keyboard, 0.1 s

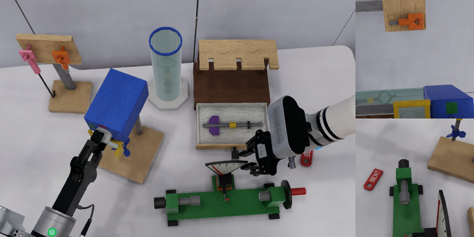R 143 761 234, -54 84 -4, -7 0 100, 21. L -144 657 234, 38 0 93, 0 -100 0, 30. Camera 914, 0 92 39, 100 0 0

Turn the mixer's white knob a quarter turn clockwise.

L> d1 w3 x3
